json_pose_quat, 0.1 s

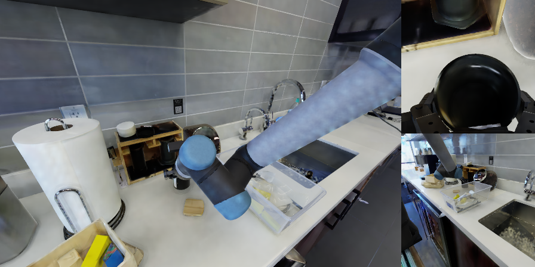R 630 262 240, 62 -16 -77, -26 -97 0, 66. Camera 232 462 636, 73 -52 -45, -58 -82 2
{"arm": {"position": [0.630, 0.262, 0.240], "rotation": [0.042, 0.931, -0.122, 0.340], "gripper": 0.066}}

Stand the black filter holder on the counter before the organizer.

{"arm": {"position": [0.618, 0.263, 0.222], "rotation": [0.049, 0.931, -0.129, 0.339], "gripper": 0.026}}
